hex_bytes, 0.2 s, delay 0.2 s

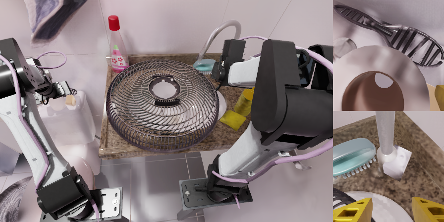R 259 453 522, 30 60 74, 93 -1 -37, 40. L -487 632 528, -28 84 46, 85 0 53, 93. Camera 553, 5 81 59, 100 -6 0

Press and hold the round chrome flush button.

80080080080080080093B8107EB6DE7FB7FB822027
